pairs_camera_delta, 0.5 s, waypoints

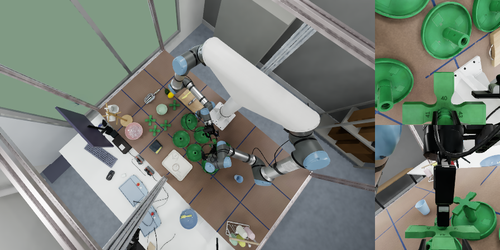R 262 146 1223, 34 90 28, -88 20 43, 55. L 272 207 1216, 33 -40 86, -34 -89 -29, 24. Camera 1503, 0 -17 -98

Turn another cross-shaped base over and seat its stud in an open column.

R: position x=+1 y=+2 z=-1 grip=-55 | L: position x=+0 y=+1 z=+0 grip=-24
